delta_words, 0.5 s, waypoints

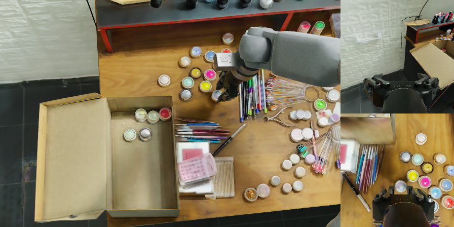R 146 1173 459, -24 97 -2, -8 0 100, 34. L -561 935 101, 23 59 78, 96 1 -29, 102. Camera 1201, 0 95 32, 100 0 0

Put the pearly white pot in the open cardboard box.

R left 31 up 85 near 17 ccw 7 close 7
